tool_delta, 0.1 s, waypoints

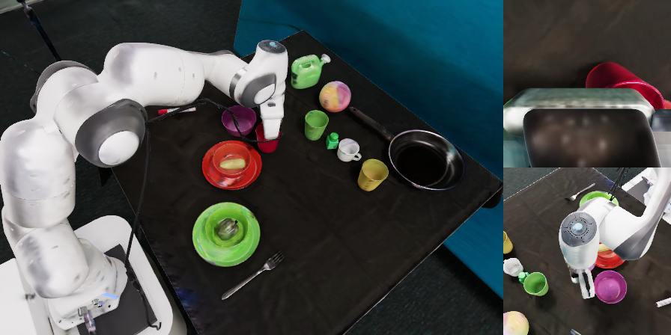R 50 776 659, 0 100 -7, 9 -7 -99, 4. Camera 860, 0 84 54, 100 0 0

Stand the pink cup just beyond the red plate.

R502495514499501500496
